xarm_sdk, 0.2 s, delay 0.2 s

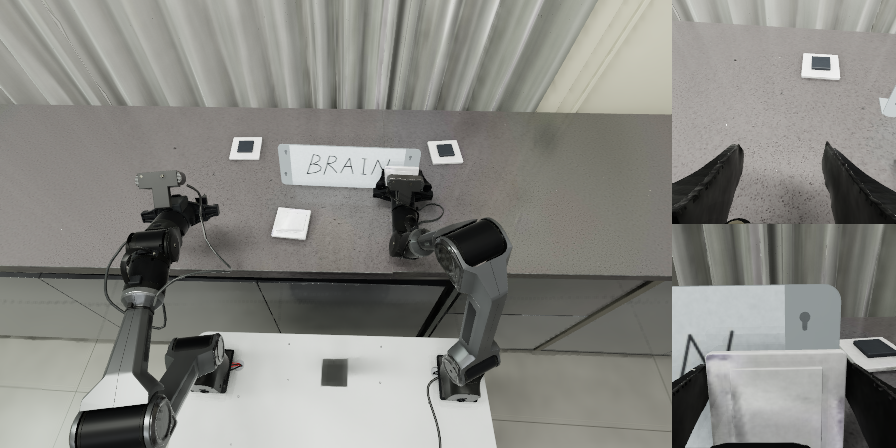R 443 -159 67, 100 -2 -3, -2 -100 -2, 86. L 278 312 161, 83 13 -55, 13 -99 -4, 54. Camera -176 -23 785, 54 3 -84, 3 -100 -1
right.set_servo_cartesian([443.5, -159.1, 66.6, -154.8, -88.0, -26.4])
right.set_gripper_position(749)
left.set_servo_cartesian([278.1, 312.4, 160.7, -175.4, -56.8, 3.7])
left.set_gripper_position(474)

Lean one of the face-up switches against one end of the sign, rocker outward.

right.set_servo_cartesian([443.8, -159.1, 66.6, -153.2, -88.1, -28.1])
right.set_gripper_position(435)
left.set_gripper_position(489)
